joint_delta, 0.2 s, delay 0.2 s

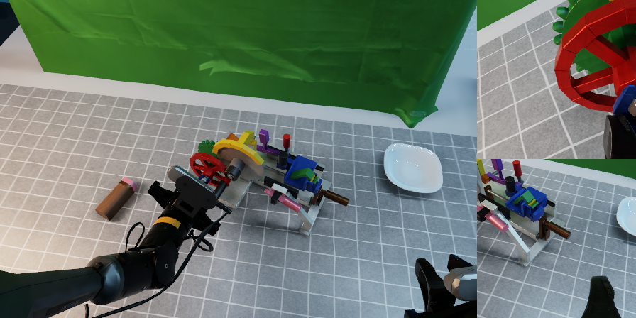R joints 14 44 -40 -2 31 3, 263 -231 241, 85 16 -51, 23 -97 9, 31. L joints -34 104 -44 -46 -36 50, 423 129 68, 88 -9 -46, -29 -88 -38, 12. Camera 93 -7 661, 57 9 -82, 16 -99 0

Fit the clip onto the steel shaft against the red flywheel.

R505501503500505505499 L501508500508495496488
